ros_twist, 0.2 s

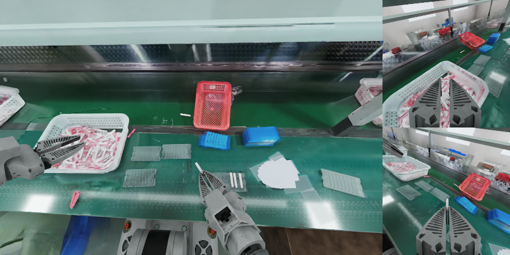R 461 -180 101, 74 36 -57, 56 -80 22, 6. L 553 273 140, 71 -41 -57, -60 -77 -20, 26. Camera 332 -165 611, 53 6 -85, 5 -100 -4

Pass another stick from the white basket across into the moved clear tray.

right_twist: {linear: {x: -0.019, y: -0.149, z: -0.053}, angular: {x: 0.28, y: 0.32, z: -0.88}}
right_gripper: {position: 0.000}
left_twist: {linear: {x: 0.091, y: 0.208, z: -0.052}, angular: {x: -0.25, y: 0.31, z: 0.90}}
left_gripper: {position: 0.027}
